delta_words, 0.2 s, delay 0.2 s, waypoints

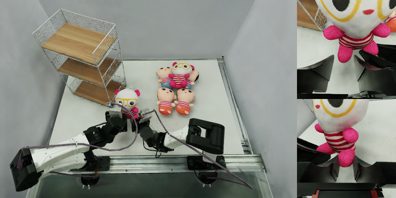R -72 864 375, -50 18 85, 86 23 46, 31. L -147 848 362, 16 54 83, 99 -7 -15, 55. Camera 968, 0 86 51, 100 0 0

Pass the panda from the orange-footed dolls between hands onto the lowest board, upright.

R right 1 up 6 away 3 cw 2 tipleft 1 close 31 L right 8 down 5 away 10 cw 2 tipright 1 close 1
